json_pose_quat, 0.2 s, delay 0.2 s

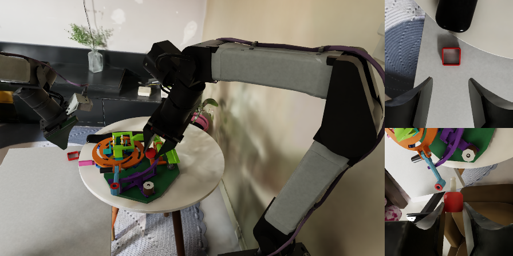R 217 -77 172, 29 24 -93, -45 -82 -36, 24. L 472 171 25, 13 -47 -87, -97 -24 -1, 51. Camera -269 -20 560, 80 -24 -55, -21 -97 11
{"right": {"position": [0.217, -0.077, 0.172], "rotation": [0.158, -0.947, 0.258, -0.110], "gripper": 0.024}, "left": {"position": [0.472, 0.171, 0.025], "rotation": [0.152, 0.761, -0.597, 0.203], "gripper": 0.051}}

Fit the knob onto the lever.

{"right": {"position": [0.207, -0.048, 0.177], "rotation": [0.178, -0.903, 0.388, 0.052], "gripper": 0.000}, "left": {"gripper": 0.052}}
